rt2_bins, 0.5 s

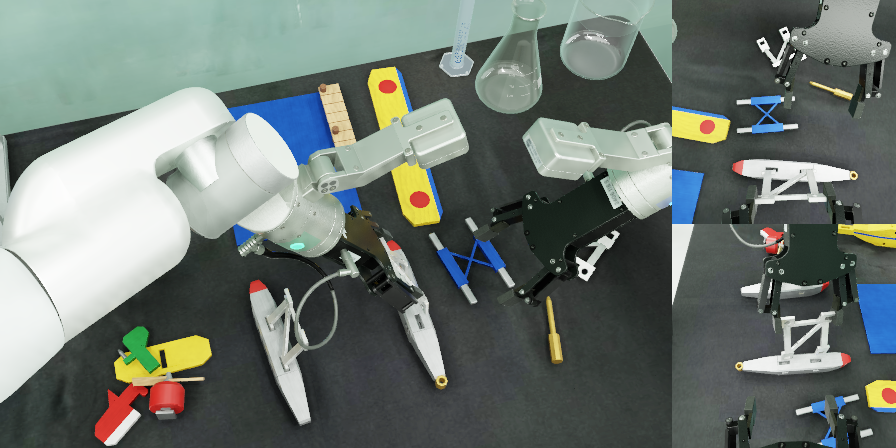R 443 -183 115, 2 73 -69, 100 0 2, 66. L 466 -81 114, 5 -55 -83, -99 -16 5, 63. Camera 98 64 821, 51 -12 -85, -23 -97 0

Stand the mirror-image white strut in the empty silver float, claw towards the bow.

0 128 126 127 126 131 131 13 128 126 118 135 122 114 176
